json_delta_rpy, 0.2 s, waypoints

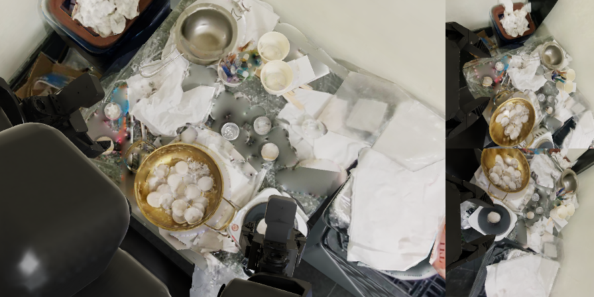R 275 -183 114, 38 22 -90, 50 -87 0, 71. L 222 225 106, 40 -18 -90, -41 -91 0, 94. Camera 133 -174 1351, 16 14 -98, 64 -77 0

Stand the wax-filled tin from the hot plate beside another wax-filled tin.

{"right": {"position": {"x": -1.8, "y": 4.0, "z": -4.6}, "rotation": {"roll": -0.1, "pitch": -0.1, "yaw": -0.1}, "grip": 0.60}, "left": {"position": {"x": -3.5, "y": -1.6, "z": -7.1}, "rotation": {"roll": 0.0, "pitch": -0.7, "yaw": 0.1}, "grip": 0.94}}
